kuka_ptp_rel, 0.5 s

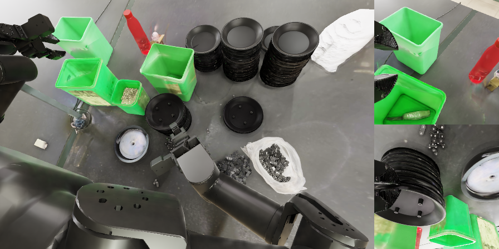R joints -23 -65 84 -127 52 23 13, 293 -76 138, 49 58 -65, 42 50 76, 5. L joints -4 47 -9 -131 -72 68 -92, 436 417 338, 53 23 -82, -64 -53 -56, 38. Camera 108 -324 857, 27 26 -93, 30 -94 -18

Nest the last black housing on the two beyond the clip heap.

R: PTP_REL {A1 -0.08, A2 -4.50, A3 -0.96, A4 -6.29, A5 -0.34, A6 0.68, A7 -0.89}
R: GRIP(0.0)
L: GRIP(38.6)
